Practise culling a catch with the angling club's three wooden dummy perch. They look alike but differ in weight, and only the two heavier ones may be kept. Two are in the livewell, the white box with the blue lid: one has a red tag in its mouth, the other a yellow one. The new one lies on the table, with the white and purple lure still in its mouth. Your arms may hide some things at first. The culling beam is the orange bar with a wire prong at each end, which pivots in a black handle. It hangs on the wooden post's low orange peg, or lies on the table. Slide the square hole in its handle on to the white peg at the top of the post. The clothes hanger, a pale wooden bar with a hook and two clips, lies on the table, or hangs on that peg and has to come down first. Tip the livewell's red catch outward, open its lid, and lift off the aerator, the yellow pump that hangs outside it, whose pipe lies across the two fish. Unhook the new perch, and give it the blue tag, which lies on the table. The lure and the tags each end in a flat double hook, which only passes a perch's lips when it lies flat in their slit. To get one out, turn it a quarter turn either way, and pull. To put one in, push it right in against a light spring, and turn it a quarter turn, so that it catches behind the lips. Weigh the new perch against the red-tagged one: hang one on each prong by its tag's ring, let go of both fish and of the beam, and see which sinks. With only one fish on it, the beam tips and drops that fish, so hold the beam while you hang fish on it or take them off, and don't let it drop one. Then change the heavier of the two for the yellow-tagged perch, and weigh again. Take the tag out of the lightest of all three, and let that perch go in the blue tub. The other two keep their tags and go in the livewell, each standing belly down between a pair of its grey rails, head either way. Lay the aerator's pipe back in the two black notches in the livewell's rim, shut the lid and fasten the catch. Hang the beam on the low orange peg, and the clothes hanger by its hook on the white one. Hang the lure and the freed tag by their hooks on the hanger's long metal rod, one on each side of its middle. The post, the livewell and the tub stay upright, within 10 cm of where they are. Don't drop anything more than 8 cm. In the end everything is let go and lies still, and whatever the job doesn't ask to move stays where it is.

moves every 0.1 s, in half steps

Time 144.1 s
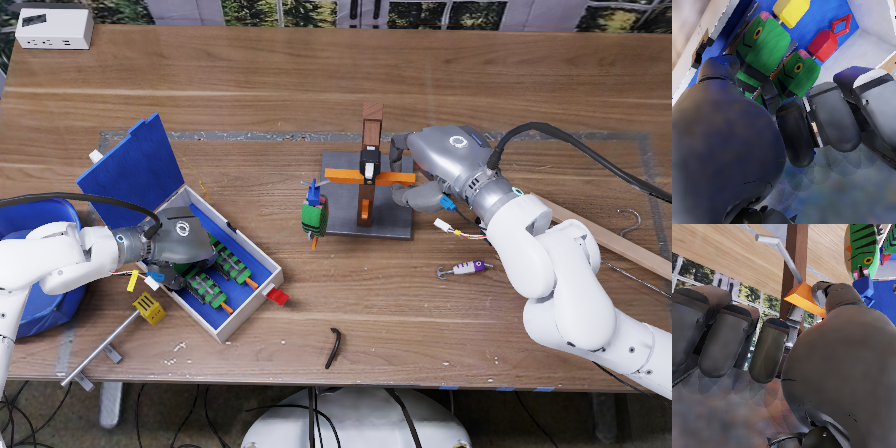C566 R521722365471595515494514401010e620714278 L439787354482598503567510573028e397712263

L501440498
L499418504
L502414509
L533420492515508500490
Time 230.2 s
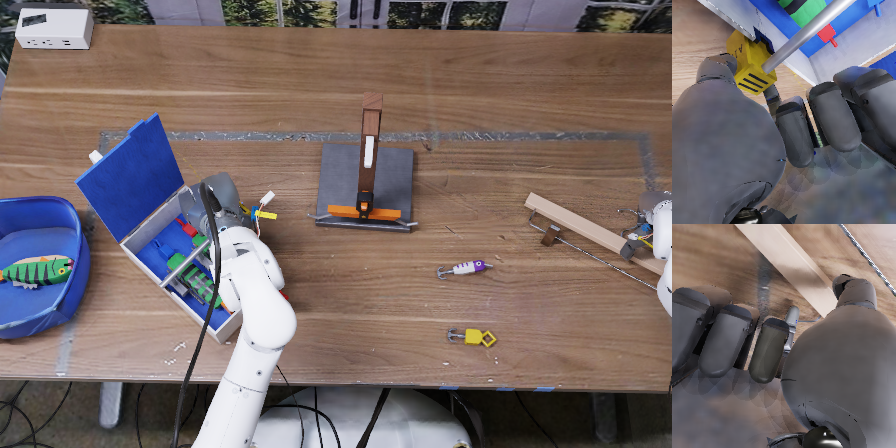C566 R631791367515593466438482424044e624720260 L460780378506600508427499568032e454748256

R502520492 L501526496
R502516494 L501518496
R501510496 L501516496
R501506498 L501518498
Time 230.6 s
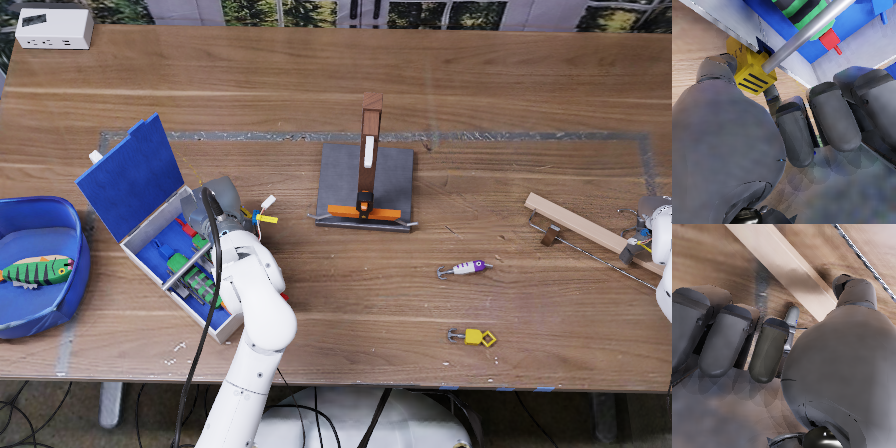C566 R632793366515593466438482424044e624721259 L460783378506600507427499568032e454748255

R499506498 L501520496
R499506498 L499520496
R499504498500500500460 L501512498
R500502500500500500460 L503508497
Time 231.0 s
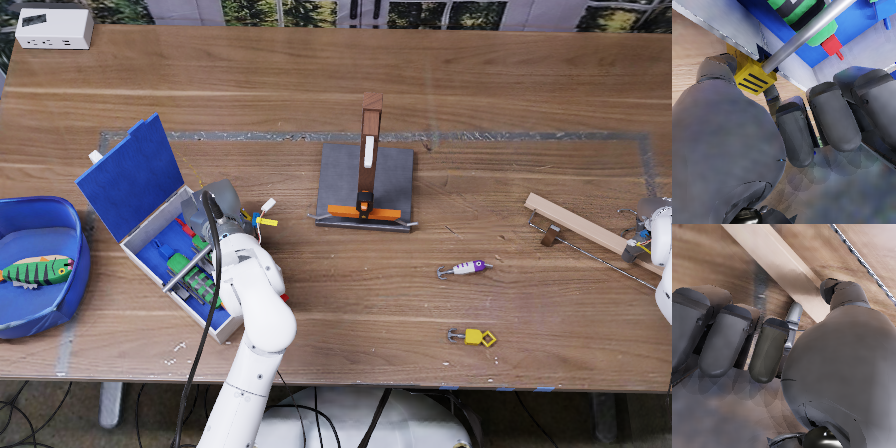C566 R632794366515593466438482424023e624721259 L459785378506600508426499568032e454748255

R500502500502500501479 L503508497
R500502500502500501479 L503508497
R499502498500500500479 L503508497
L501508496
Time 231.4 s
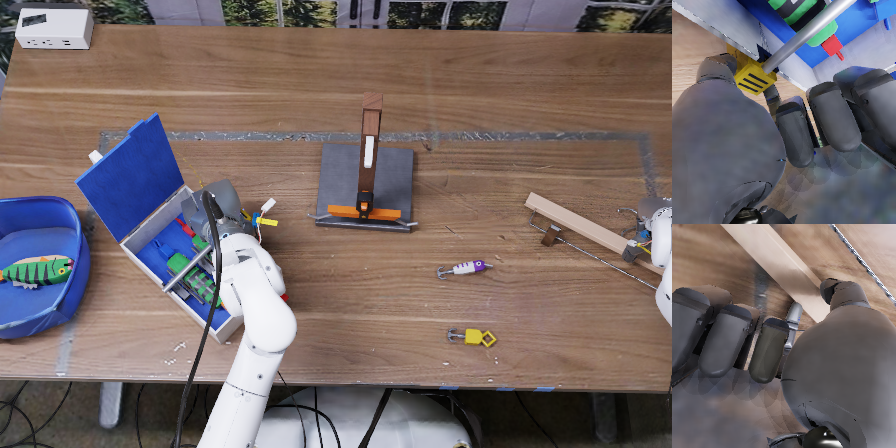C566 R632794366515593467438483424023e624721259 L459785378506600508426499568032e454748255

L501506496
L501506496
L501506496
L501506496
L501504498
hold
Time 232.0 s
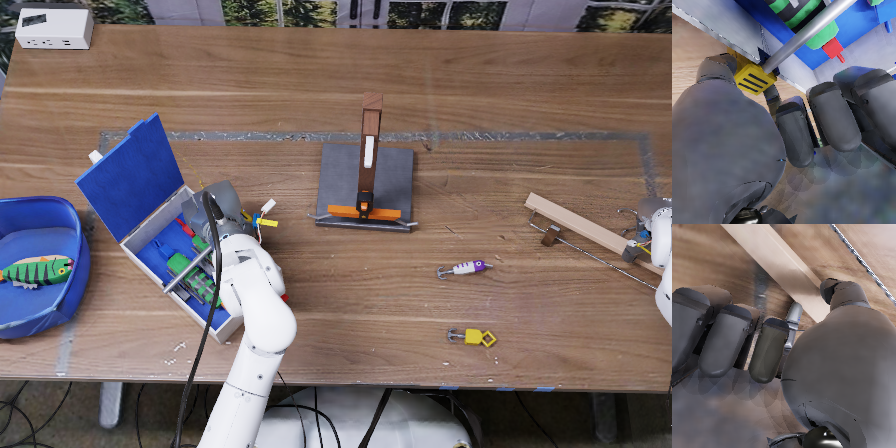C566 R632794366515593467438483424023e624721259 L459786378506600507426499568032e454748254

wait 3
L500502500500500500521
L500500500500500500521
L500500500500500500518
hold
